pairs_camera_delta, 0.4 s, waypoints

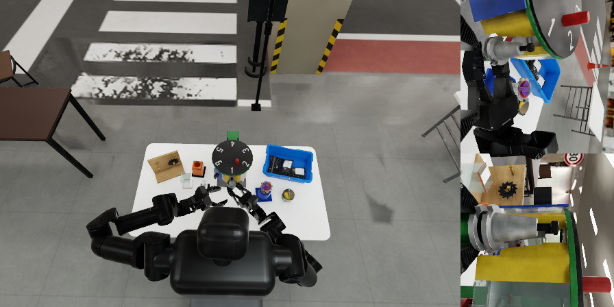R 4 180 1373, -68 -63 37, 74 -58 35, 31. L -36 218 1271, 79 -15 59, 48 75 -45, 67. Camera 1473, 1 -51 -86

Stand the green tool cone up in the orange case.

R: position x=-1 y=+29 z=-19 rotation rx=+0.3 ry=-0.2 rz=+0.1 grip=-14 | L: position x=+1 y=-1 z=+0 rotation rx=+0.1 ry=+0.1 rz=+0.0 grip=+1
